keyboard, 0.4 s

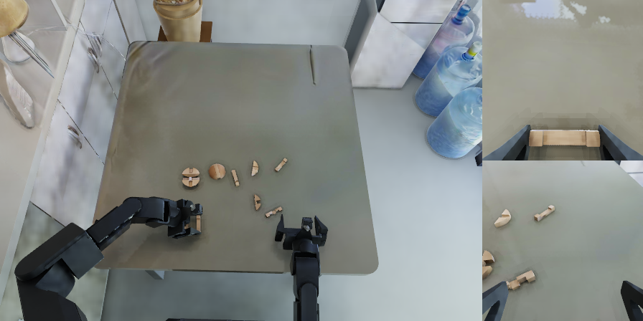R 187 1087 356, 2 36 93, 100 3 -3, 99. L -124 1124 352, 65 76 3, 6 -1 -100, 57. Camera 1154, 1 89 45, 100 -1 0

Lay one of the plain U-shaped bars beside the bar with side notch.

L> a1 f10 w1 e1 x11
